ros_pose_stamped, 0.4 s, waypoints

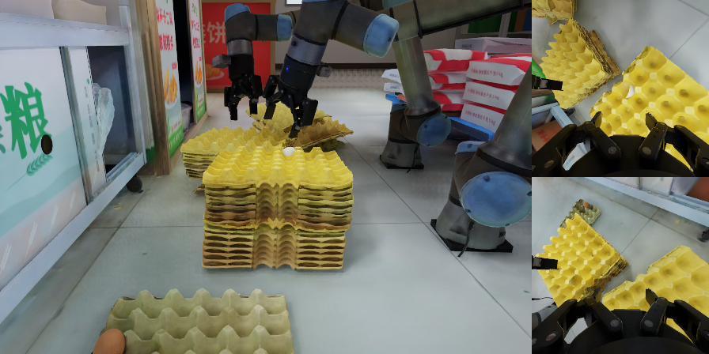R 573 85 253, -7 39 -92, 69 -64 -33, 87. L 465 270 262, 29 -21 -93, -66 66 -36, 87. Camera 443 1166 453, 6 -94 -33, -100 -6 0
right_pose: {position: {x: 0.5729, y: 0.0851, z: 0.2533}, orientation: {x: -0.905, y: -0.373, z: -0.043, w: 0.200}}
right_gripper: {position: 0.0871}
left_pose: {position: {x: 0.4651, y: 0.2701, z: 0.2621}, orientation: {x: -0.378, y: 0.907, z: -0.158, w: 0.095}}
left_gripper: {position: 0.0870}

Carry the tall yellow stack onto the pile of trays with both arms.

right_pose: {position: {x: 0.5632, y: -0.0182, z: 0.2554}, orientation: {x: -0.971, y: -0.157, z: -0.028, w: 0.180}}
right_gripper: {position: 0.0872}
left_pose: {position: {x: 0.5420, y: 0.1722, z: 0.2596}, orientation: {x: -0.173, y: 0.969, z: -0.171, w: 0.039}}
left_gripper: {position: 0.0874}
